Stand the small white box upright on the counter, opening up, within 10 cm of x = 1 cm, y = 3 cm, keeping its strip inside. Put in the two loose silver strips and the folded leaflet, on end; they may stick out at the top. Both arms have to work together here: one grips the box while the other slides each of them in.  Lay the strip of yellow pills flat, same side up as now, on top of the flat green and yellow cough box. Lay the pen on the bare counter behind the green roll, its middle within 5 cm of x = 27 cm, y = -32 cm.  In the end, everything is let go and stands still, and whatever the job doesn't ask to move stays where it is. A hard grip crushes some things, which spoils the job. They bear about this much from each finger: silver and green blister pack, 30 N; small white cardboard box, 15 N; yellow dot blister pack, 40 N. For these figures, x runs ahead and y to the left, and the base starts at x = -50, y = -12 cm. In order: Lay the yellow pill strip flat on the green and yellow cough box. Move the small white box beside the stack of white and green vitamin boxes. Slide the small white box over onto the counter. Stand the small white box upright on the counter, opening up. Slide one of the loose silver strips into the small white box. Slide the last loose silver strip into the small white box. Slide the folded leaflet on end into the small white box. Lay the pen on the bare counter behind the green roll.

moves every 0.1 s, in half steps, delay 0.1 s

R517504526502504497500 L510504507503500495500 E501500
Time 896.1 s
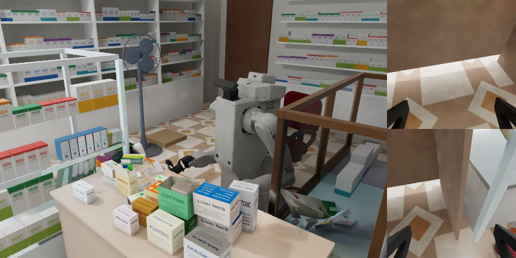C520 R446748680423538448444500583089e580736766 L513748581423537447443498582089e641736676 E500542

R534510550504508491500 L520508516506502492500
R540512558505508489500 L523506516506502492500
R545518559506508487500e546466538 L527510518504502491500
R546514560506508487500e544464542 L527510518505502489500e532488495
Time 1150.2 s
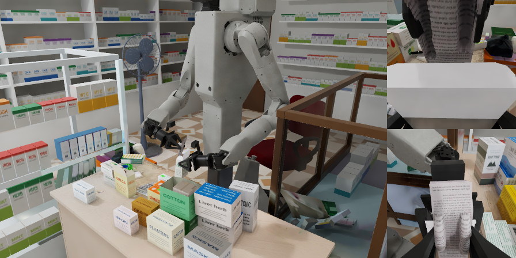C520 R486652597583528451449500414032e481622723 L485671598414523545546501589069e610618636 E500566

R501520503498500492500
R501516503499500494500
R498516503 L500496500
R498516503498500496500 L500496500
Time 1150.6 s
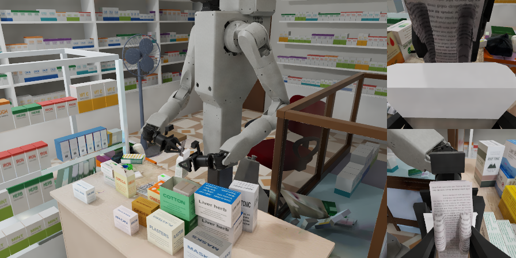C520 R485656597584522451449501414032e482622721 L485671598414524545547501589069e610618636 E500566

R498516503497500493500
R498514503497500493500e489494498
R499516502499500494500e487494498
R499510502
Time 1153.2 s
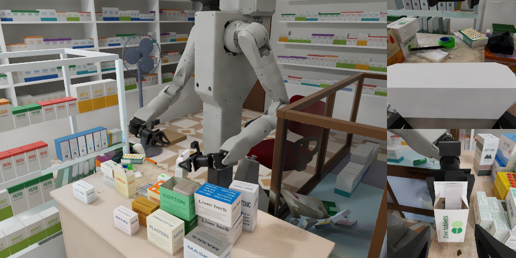C520 R464653608584530454452499412048e466616728 L484673598415528544546501589069e610618636 E500566

R448496509510490535500e432460508 L483530508489502483500
R443496510510492535500 L486526503492500487500
R442496512510494533500 L492522497495500492500
R454496508509494527500 L497516498
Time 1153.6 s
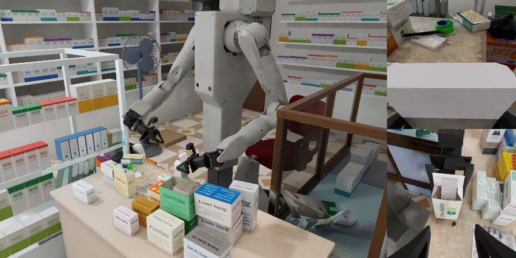C520 R456652610577551463459495409048e455610729 L482679600418539543547501588069e609619636 E500566

R470498506507494522500 L498512499
R483498503504498512500e473478504 L499506497
R488500504503498509500e472478506 L500504500
R486498503502496511500
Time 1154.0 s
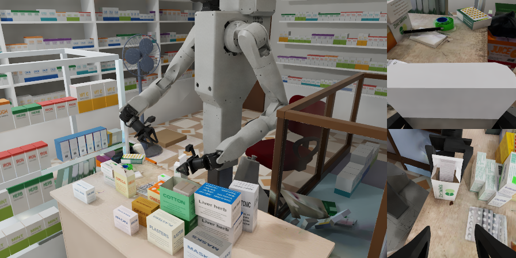C520 R451653611571563468463494407048e449606729 L482681600419539543547501588069e608619635 E500566

R477496506504498512500
R478496505504498512500
R483498503504498512500
R486500503505498510500
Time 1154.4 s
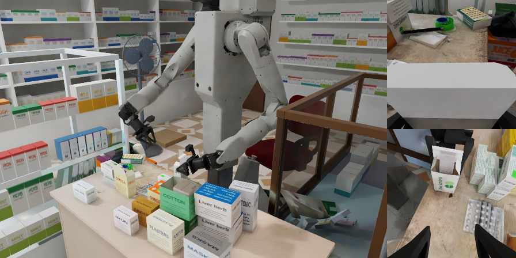C520 R446652612566569470465493407048e446603729 L482681600418539543547501588069e608619635 E500566

R491500503503498507500e482484502
R494498501e484486502
R493498503
hold
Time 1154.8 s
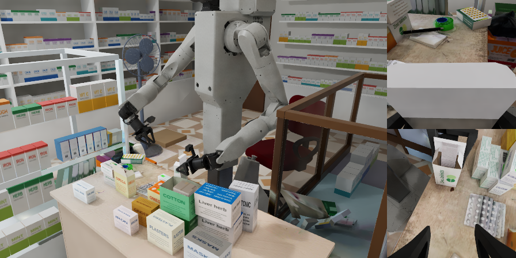C520 R445653612564571472467493406048e444602729 L481681600419539543547501588069e608619635 E500566

hold
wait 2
R502496497498502499500e500498500
R502496487498508496500e501498503
R501494477494518494500e501498506
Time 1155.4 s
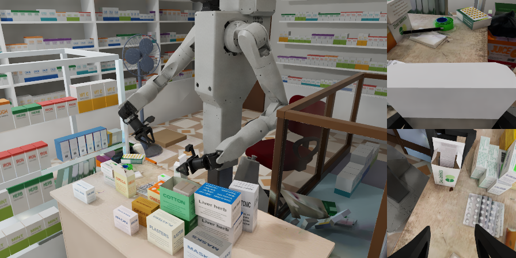C520 R445653612564571470465492407048e444602730 L481681600419539543547501588069e608619635 E500566

R499492466492528490500e503500509
R496496462492536487500e506500513
R492498457493542486500e507502514
R487504458494546484500e508502517
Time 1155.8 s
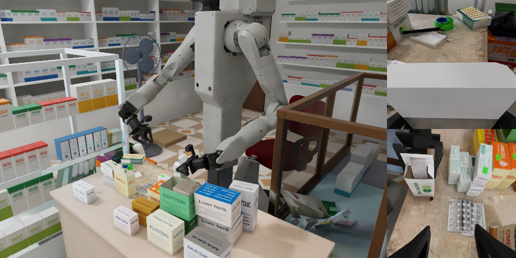C520 R443650603560564451445489417048e444602731 L481681600419539543547501588069e608619635 E500566

R476508460495552485500e510502518
R461514468498558484500e510502521
R451522480502560487500e511502524
R445536493508560488500e511502524
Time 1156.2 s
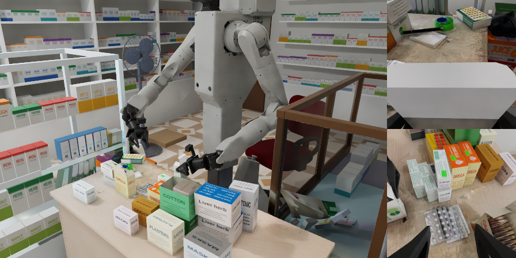C520 R434651592538555426413494451048e446602735 L481681600419539543547501588069e608619635 E500566

R442544505512558489500e510500521
R442550519515556491500e510500521
R443556532520554494500e510500521
R449562545524550496500e509500523
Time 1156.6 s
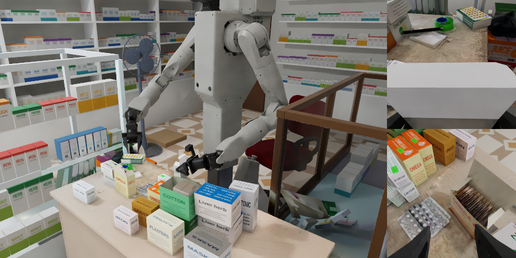C520 R420659594508561421400502491048e447603738 L481681600419539543547501588069e608619635 E500566

R458562554524546496500e510500521
R466560559524540496500e510500518
R472556561525534498500e508500517
R482550557523526498500e507500514
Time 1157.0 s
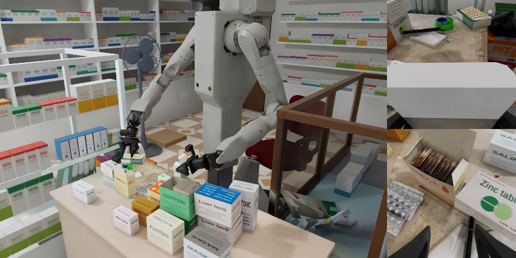C520 R411669603489571431402503519048e448603741 L481681600419539543547501588069e608619635 E500566

R488538547517520499500e507500512
R495528537514514500500e505500510
R501520527510508499500e503498507
R505508510e502498504
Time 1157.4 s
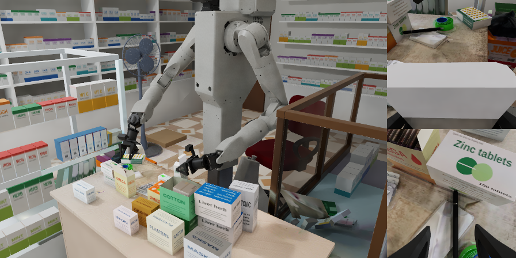C520 R408676612480579442405499533048e449603743 L481681600419539543547501588069e608619635 E500566

R507504504
R505504503
R505504503
R505504503
R505504503
R505502503
R503502502
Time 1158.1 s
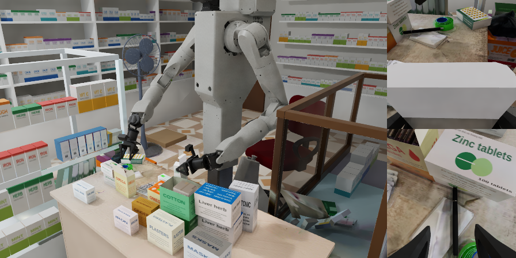C520 R408676612480579442406500533048e449603744 L481681600419539543547501588069e608619635 E500566

hold
hold
hold
R502500501500500500495 L501498498500500500517
R503500499500500500495 L501498498500500500517
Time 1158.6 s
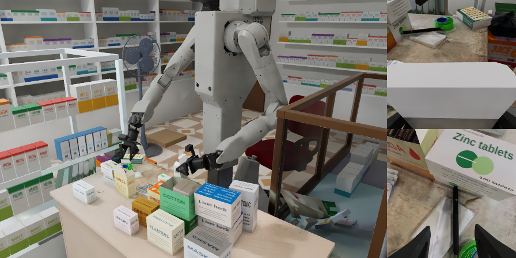C520 R408676612480579442406500533047e449603744 L481681600419540543547501588071e608619635 E500566

R502500501500500500490 L497492501501500503512
R502498501500500500490 L493480500500500507500
R502498501500500500490 L490478501500500507500
R500498500500500500493 L490478501501500506500
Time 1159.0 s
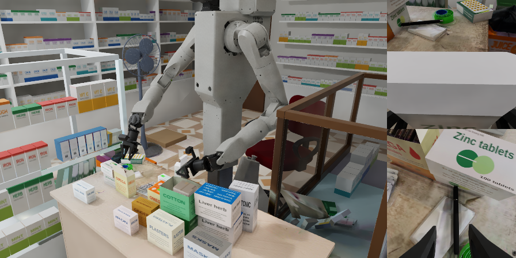C520 R409677612480579442406500533033e449603744 L483684600420542542547500588085e608619635 E500566

L492478502501500506500
L492478502502500508500
L492478502502502508500
L493480500501500506500
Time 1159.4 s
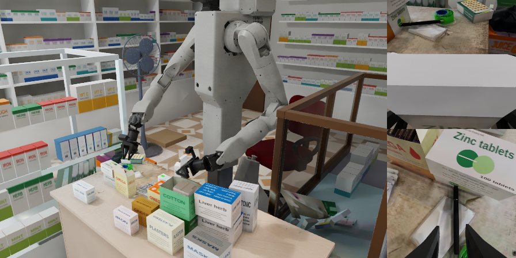C520 R409677612480579442406500533028e449603744 L482684600420542542547501588085e608619635 E500566

L493480500
R497528498 L516466494501502506500
R492558495 L540452483500502507500
R488576497 L556448480501502506500
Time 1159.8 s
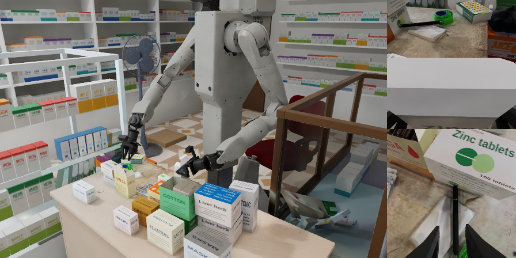C520 R408680613480579443406500533028e450603743 L484682600420542543547501588085e609619635 E500566

R496562488501502498500 L560450485
R497542486 L547450502
R495526485 L535452509503502507500
R492518490 L527458510503502507500
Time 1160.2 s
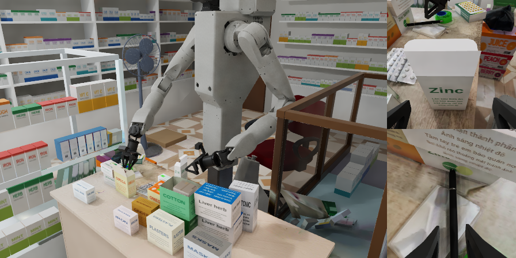C520 R407693613480581444406500534028e452606738 L495676596420543542547501588085e619615635 E500566

R493514493 L522462507503500507500
R496510495 L513466502501500506500
R497508493 L511470502
R499504490 L507470504501502506500
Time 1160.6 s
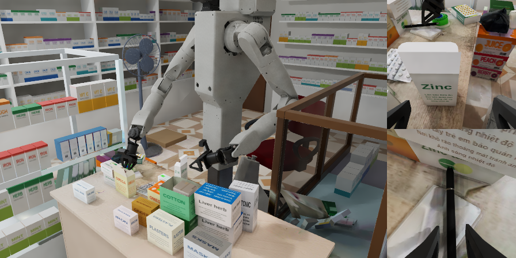C520 R406697613480581444406500535028e452607736 L500673597420543542547501588085e623612637 E500566

R499504490 L507468504501502506500
R498504492 L507470504501500506500
R497506493 L508468503502500508500
R497506493 L507470504503500507500
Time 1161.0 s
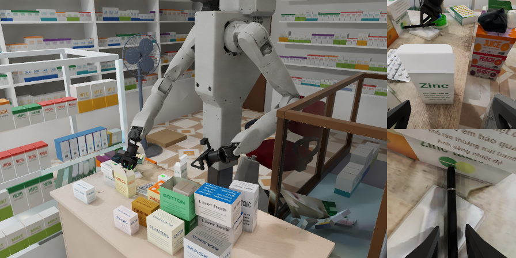C520 R406699613480580444406500535028e453607734 L502671598420543542547500588085e625611638 E500566

R499502494 L502474504501500506500
R500496493 L498476503500502507500
R501496496 L494478501500502507500
R501496496 L494480501501502506500
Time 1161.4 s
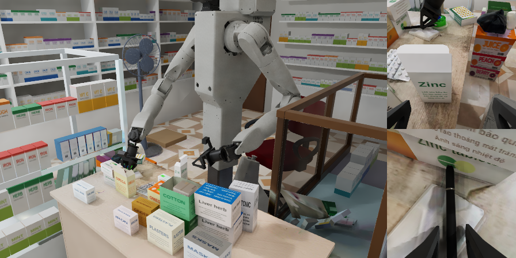C520 R406700612480580444406500534028e453608734 L503670598420542542547500588085e627610638 E500566

R499496497 L494478501501502506500
R499496497 L494478501501500506500
R499496497 L494478501501500506500
L493478500502500508500
L494480501502502508500
L494480501501502506500
L493478500
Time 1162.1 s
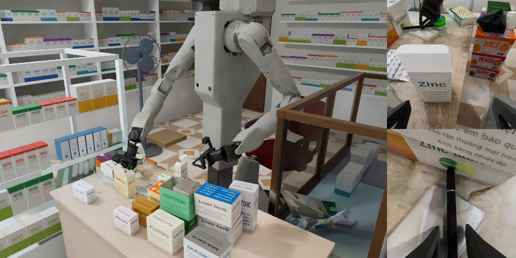C520 R406699612480580444406500534028e453608733 L503670598420542543547500588085e627610638 E500566

L493478500500500507500
L493478500500500507500
L493478500500500507500
R499498502500500500495 L493478500501502506500
R500498500500500500495 L494478501503502507500
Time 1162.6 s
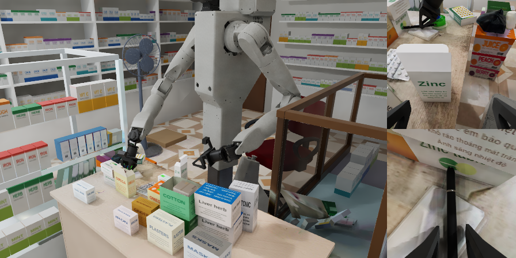C520 R406699612480580444406500534026e453608733 L503670598420543543547500588085e627610638 E500566

R500498500500500500490 L493478500502500508500
R499498502500500500490 L494478501500500507500
R499498502500500500490 L493478500500500507500
R499498502500500500493 L493480500501502506500
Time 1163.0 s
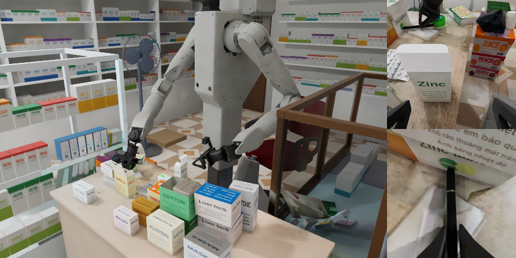C520 R406699612480580444406500534011e453608733 L503670598420542543547500588085e627610638 E500566

R500500500500500500494 L493480500501502506500
L493478500500500507500
L493478500500500507500
L493478503501502506500
